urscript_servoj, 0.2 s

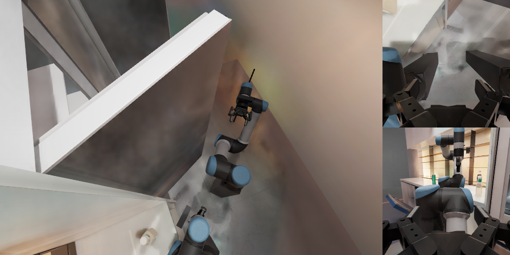R joints -267 48 -97 -131 94 0, 131 -540 493, -12 99 0, 99 12 -1, 83. L joints -268 -135 125 -80 -90 -84, 142 71 535, 0 0 -100, -6 -100 0, 85. Camera 200 10 1546, 16 -35 -92, -91 -42 0
servoj([-4.6598, 0.8339, -1.6886, -2.2871, 1.6447, 0.0051]) # right
rq_move(7) # right
servoj([-4.6711, -2.3628, 2.1807, -1.3943, -1.5692, -1.4663]) # left
rq_move(1) # left

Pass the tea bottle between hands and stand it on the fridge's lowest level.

rq_move(6) # right
servoj([-4.6671, -2.4114, 2.2353, -1.4001, -1.5689, -1.5075]) # left
